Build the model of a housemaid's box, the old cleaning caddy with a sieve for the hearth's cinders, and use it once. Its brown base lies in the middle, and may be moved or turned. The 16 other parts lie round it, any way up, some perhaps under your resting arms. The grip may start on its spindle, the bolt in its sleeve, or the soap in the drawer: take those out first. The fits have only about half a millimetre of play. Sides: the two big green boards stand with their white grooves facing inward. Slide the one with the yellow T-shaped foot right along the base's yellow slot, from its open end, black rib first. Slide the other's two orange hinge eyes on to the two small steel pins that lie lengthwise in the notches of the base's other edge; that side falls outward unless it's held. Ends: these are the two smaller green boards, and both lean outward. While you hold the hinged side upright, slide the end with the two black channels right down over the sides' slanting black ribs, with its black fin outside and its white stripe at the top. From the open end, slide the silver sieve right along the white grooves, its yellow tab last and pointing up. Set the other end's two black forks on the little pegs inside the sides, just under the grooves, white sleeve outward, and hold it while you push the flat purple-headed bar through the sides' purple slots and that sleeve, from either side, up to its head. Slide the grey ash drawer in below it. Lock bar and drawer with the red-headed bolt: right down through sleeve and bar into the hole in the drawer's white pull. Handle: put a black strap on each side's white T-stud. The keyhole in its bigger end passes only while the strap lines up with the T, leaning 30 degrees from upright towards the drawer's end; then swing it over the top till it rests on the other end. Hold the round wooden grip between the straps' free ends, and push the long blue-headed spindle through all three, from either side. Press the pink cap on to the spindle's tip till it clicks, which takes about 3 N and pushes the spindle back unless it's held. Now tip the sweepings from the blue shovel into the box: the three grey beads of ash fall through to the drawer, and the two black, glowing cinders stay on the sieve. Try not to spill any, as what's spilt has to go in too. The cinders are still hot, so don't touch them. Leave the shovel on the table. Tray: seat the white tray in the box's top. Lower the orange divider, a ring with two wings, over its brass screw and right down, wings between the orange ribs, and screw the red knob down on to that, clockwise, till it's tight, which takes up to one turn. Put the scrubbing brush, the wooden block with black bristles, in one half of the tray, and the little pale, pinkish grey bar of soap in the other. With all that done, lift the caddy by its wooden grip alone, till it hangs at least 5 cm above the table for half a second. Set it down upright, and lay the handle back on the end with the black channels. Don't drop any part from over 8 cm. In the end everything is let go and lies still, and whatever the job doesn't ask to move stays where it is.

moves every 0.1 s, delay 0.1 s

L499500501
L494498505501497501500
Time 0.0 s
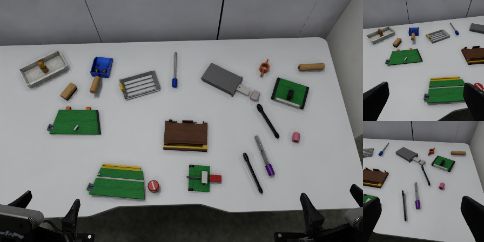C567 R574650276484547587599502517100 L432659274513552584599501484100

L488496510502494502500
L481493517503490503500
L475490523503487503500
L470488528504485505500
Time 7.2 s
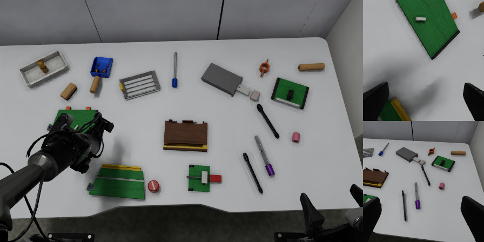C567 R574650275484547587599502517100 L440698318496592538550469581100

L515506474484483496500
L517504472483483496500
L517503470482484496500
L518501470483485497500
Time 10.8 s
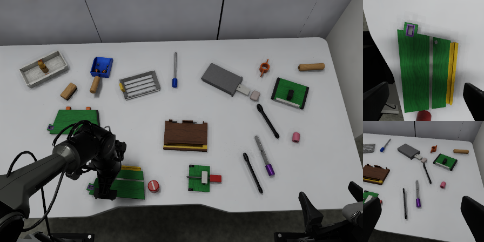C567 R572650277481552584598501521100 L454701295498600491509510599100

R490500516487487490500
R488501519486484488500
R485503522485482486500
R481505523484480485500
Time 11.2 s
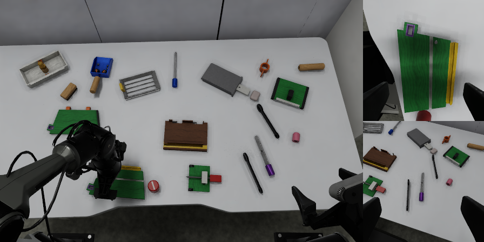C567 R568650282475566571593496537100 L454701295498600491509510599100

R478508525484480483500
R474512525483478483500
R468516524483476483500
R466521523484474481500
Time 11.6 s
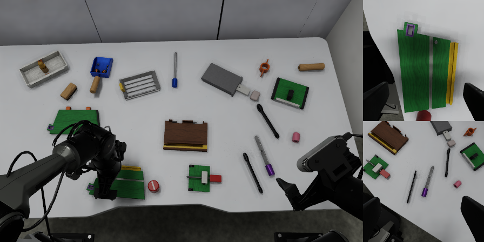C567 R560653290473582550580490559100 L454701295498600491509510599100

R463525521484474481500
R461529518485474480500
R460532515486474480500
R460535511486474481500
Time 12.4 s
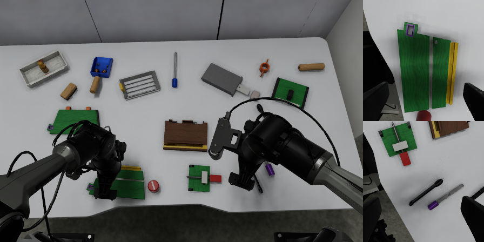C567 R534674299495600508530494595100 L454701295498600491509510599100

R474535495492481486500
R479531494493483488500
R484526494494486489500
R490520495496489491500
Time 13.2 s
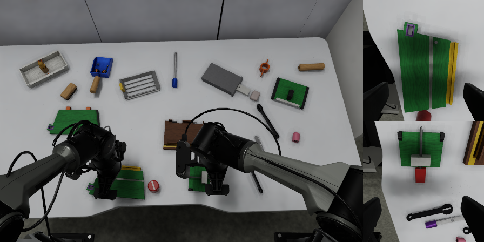C567 R522690296513599497502503600100 L454701295498600491509510599100

hold
hold
hold
hold
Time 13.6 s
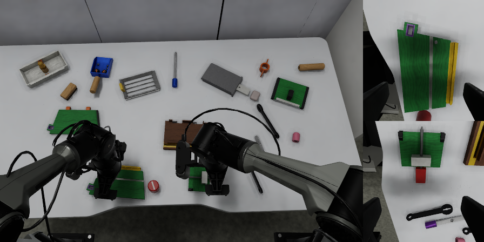C567 R523690296513599497502503600100 L454701295498600491509510599100

hold
R501508501501500499460
R500514501501500499460
R500518501501500500460
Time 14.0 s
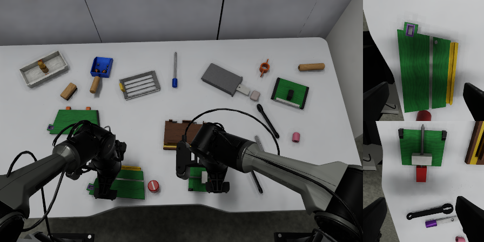C567 R523691296515599496501504600076 L454701295498600491509510599100

R499518501501500501479
R499515501501501501492
R499513501
R500512501
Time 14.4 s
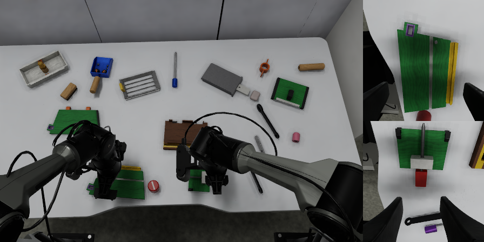C567 R523696296516599496500504600046 L454701295498600491509510599100

R500512500
R501512500
R500510501
R500507501
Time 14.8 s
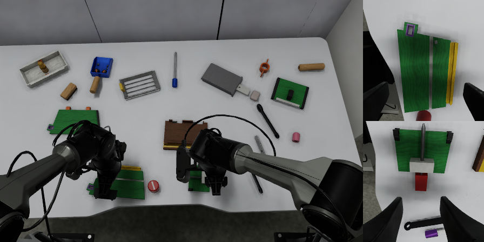C567 R523699296516599496500504600046 L454701295498600491509510599100

R501504501
R501503501
R501503501
R501502500
R501502500
R501502500
R501502501
R501502501
R500502501
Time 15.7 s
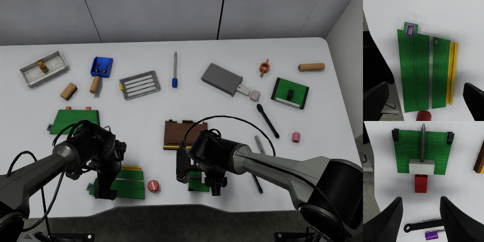C567 R523700296516599496500504600046 L454701295498600491509510599100

hold
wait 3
R500510499501502498500
R500517498501502496500
R500520497501502495500
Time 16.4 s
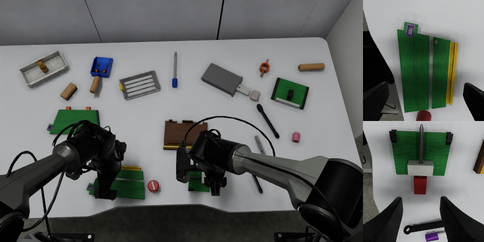C567 R523701296517599497502503600046 L454701295498600491509510599100

R500518497501502497500
R500514498501501498500
R500511499
R499510499501500498500
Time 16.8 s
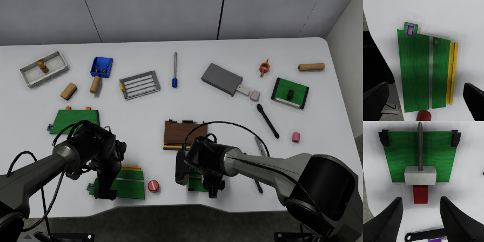C567 R524707296520598497505502600046 L454701295498600491509510599100

R500509499
R501509498
R501509499
R501506499
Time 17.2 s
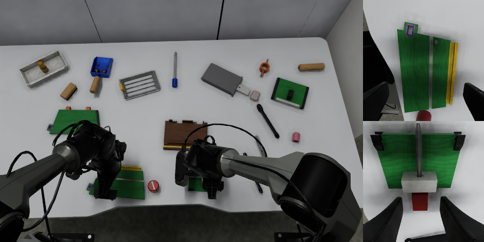C567 R524710296521598498505501600046 L454701295498600491509510599100

R500503499
hold
hold
hold
R500500499500500500460
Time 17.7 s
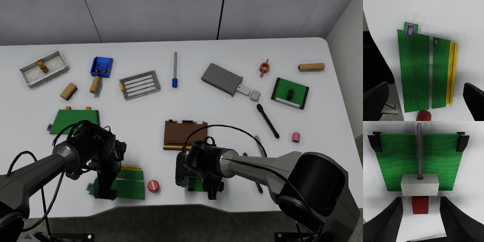C567 R524711296521598498505501600046 L454701295498600491509510599100

R500500499500500500460
R500500499500500500468
R500500500500500500482
R500500500500500500482
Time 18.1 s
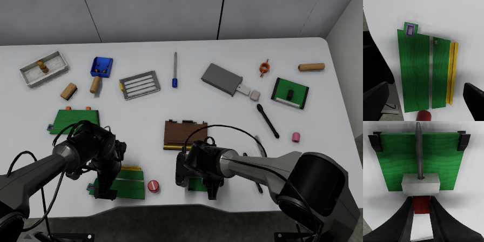C567 R524711296521598498505501600020 L454701295498600491509510599100

R500500500500500500482
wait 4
R505499499500500497490
R509498499500500494490
R516498499500500494490
R522499499499500496490
R526500498
R528500498
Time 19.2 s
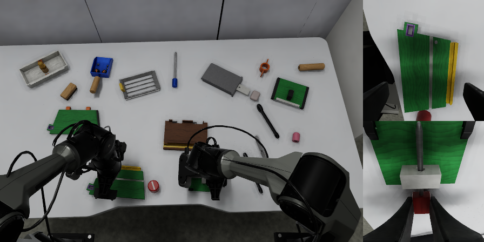C567 R529711295525597498505500600019 L454701295498600491509510599100

R520499499
R517499500
R516499500
R517499500
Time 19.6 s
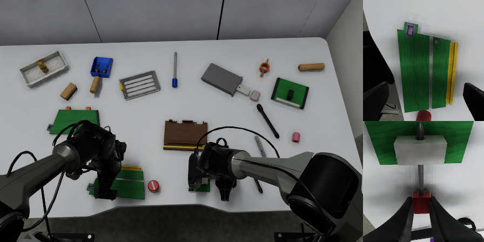C567 R534711295525597498506501600019 L454701295498600491509510599100

R513499501
R511499501
R510498501
R512498500
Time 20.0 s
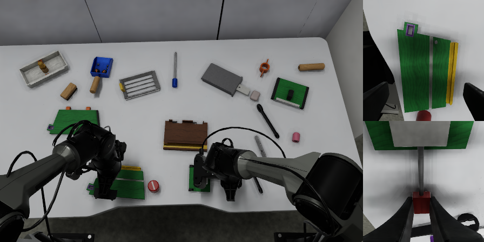C567 R537712295525597498505501600019 L454701295498600491509510599100

R513498500
R512498501
R507498502
R503497503
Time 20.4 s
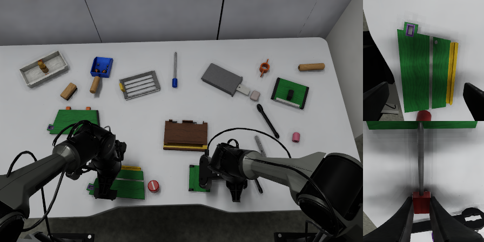C567 R541712294527596497506502600019 L454701295498600491509510599100

R501497503
R500497502
R500497502
R500497502
R500497502
R500497502
R500497502
R501498501
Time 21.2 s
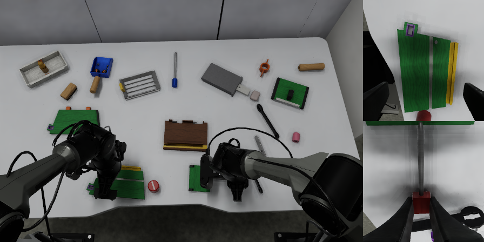C567 R541712295526597498505501600019 L454701295498600491509510599100

hold
hold
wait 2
R500486500
R501473500500501499490
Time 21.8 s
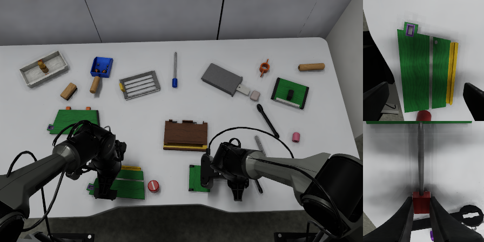C567 R541711295526597498505501600019 L454701295498600491509510599100

R505471500500509500490
R508476500500518501490
R509486499499524502490
R510492500499526502490
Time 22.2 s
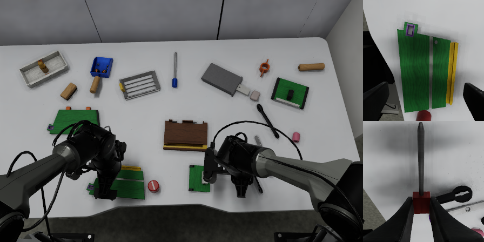C567 R544703296525597496517500599019 L454701295498600491509510599100

R509496500500526502490
R508496500500526503490
R508496500500526503490
R508497499500527503490
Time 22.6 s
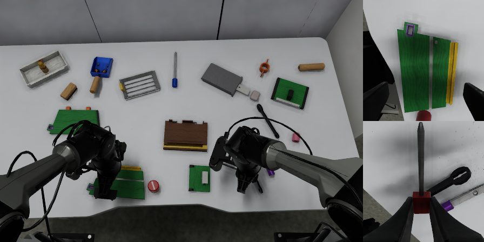C567 R547702297520598491542500591019 L454701295498600491509510599100

R509497498499527502490
R509497498499527502490
R509497497499526502490
R508497497499526502490
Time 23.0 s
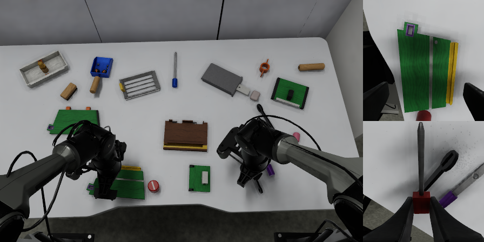C567 R550701298515598488563500578020 L454701295498600491509510599100

R508497497498526502490
R508497497498526502490
R507497497498526501490
R507497497498526501490
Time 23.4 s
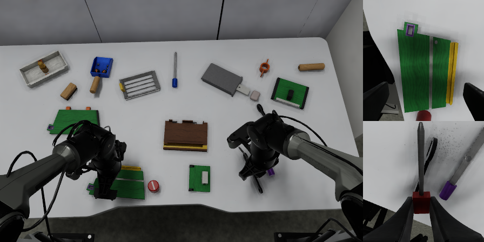C567 R553700298509598485581501558020 L454701295498600491509510599100

R507497497498526502490
R507496498498526502490
R506496498497526502490
R505497498497526502490
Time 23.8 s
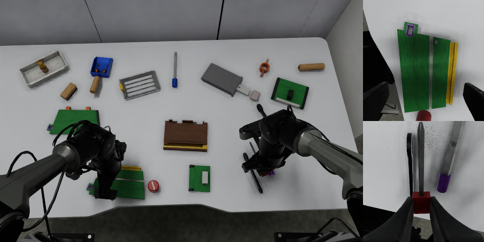C567 R556699299503599483594503534020 L454701295498600491509510599100

R505497498498526502490
R505497499498527502490
R505498500498527502490
R505499500498526503490
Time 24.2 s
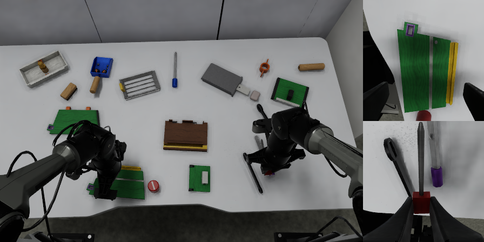C567 R559699299497598482600504507020 L454701295498600491509510599100

R504500500498526503490
R504500501498526503490
R504501503499526502490
R504501504499526502490
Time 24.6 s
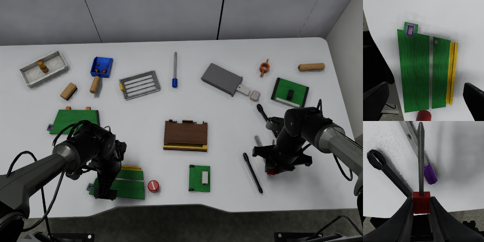C567 R562699299490598482597506477020 L454701295498600491509510599100

R504502504499526502490
R504502504499526503490
R505503504499527503490
R505503504498527503490
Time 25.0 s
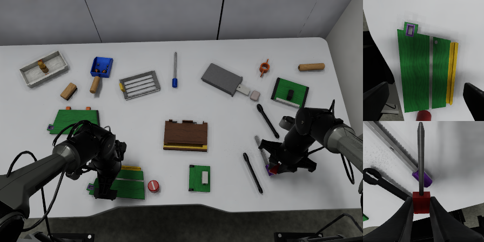C567 R564699300485598485589507454020 L454701295498600491509510599100

R505503504498526503490
R505503505498526503490
R506503505498526502490
R506503505498526502490
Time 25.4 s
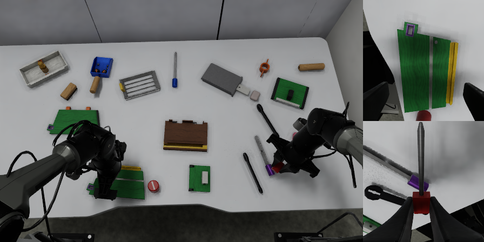C567 R567700301479597488573507432020 L454701295498600491509510599100

R507504504498526503490
R507504504498526503490
R507503505498527503490
R507503505497527503490
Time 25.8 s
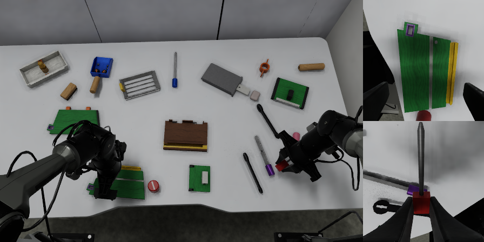C567 R570701302475597493552507415020 L454701295498600491509510599100

R508503505497527503490
R509503505497526503490
R509503505497526503490
R509503505497526503490
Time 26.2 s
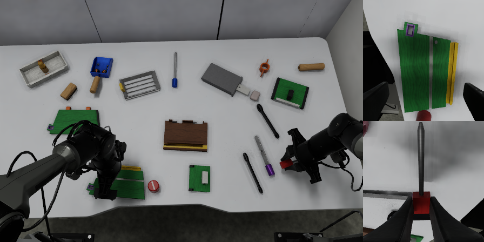C567 R574702304472596498527506404020 L454701295498600491509510599100

R509504504497526503490
R510504504497526503490
R510508504497526504490
R510512504497526504490
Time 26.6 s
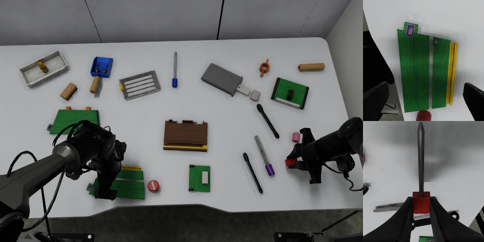C567 R578703305471596504500504400020 L454701295498600490509510599100

R506516503498518503490
R502516501498510502490
R499515501498505502490
R498513501499503502490
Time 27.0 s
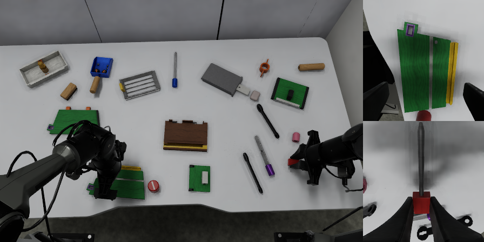C567 R580707305470595507483502402020 L454701295498600490509510599100

R498513500
R498509500
R498509500
R498509500
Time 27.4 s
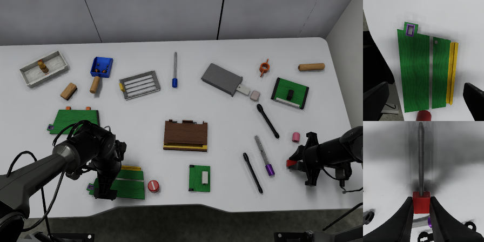C567 R580710305470595508482503402020 L454701295498600490509510599100

R498510500
R498508500
R498505500
R498503499
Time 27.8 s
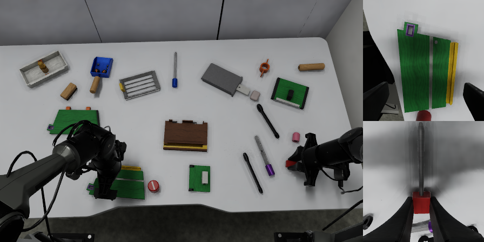C567 R581712306470595508482503402020 L454701295498600490509510599100

R498503499
R497503499
R497503500
R497503500
R497503500
R497503500
R497503499
R498502500
hold
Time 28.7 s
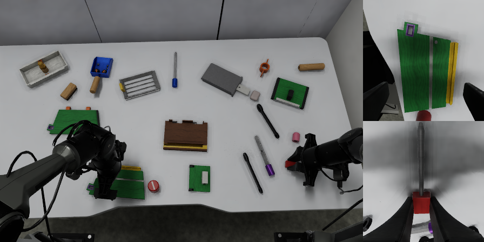C567 R580712305470595508481502402020 L454701295498600490509510599100

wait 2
R499501500499500500528
R499500500499500500528
R499500500499500500522
hold
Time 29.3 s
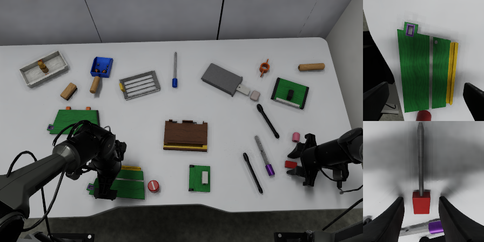C567 R580712305469595508480501402046 L454701295498600490509510599100

hold
hold
hold
hold
hold
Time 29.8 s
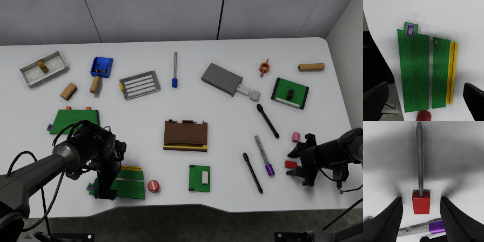C567 R580712305469595507480501402046 L454701295498600490509510599100

R503491499
R506483499
R508476498
R509472498
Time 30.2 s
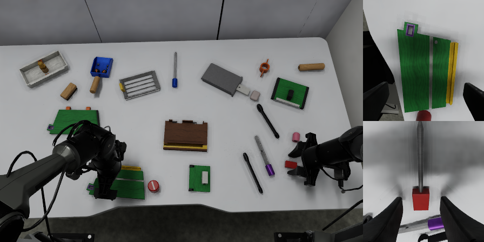C567 R581710305469595506481500402046 L454701295498600490509510599100

R507480498
R504488499
R502494499
R502496500
